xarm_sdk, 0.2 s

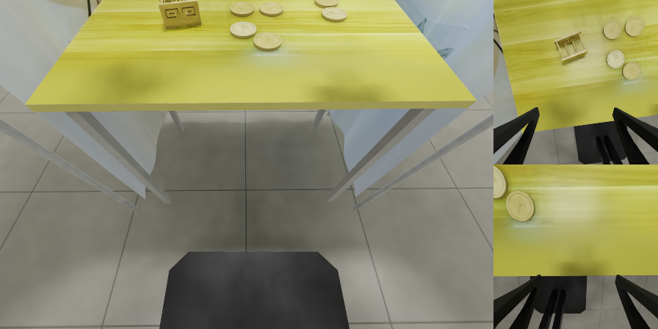R 651 -190 170, 18 0 -98, 0 -100 0, 99. L 741 221 272, 31 -5 -95, -13 -99 1, 99. Base. Camera 217 25 310, 49 0 -87, 0 -100 0
right.set_servo_cartesian([651.2, -190.3, 169.8, 179.8, -10.2, 0.2])
right.set_gripper_position(841)
left.set_servo_cartesian([740.8, 221.3, 271.6, 179.6, -18.4, -7.4])
left.set_gripper_position(843)
base.move(0.0, 0.0, 0.0)

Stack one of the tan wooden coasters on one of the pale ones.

right.set_servo_cartesian([651.1, -190.2, 169.9, 179.8, -10.2, 0.3])
left.set_servo_cartesian([740.8, 221.2, 271.7, 179.6, -18.4, -7.4])
base.move(10.3, 1.5, 0.0)
